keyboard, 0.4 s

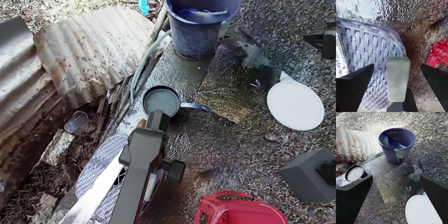R 386 352 384, -41 62 67, 86 2 51, 86. L -48 626 83, -3 100 -9, 95 0 -32, 86. Camera 646, 0 91 41, 100 0 0

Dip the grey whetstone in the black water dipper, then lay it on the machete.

L> r1 s2 x40
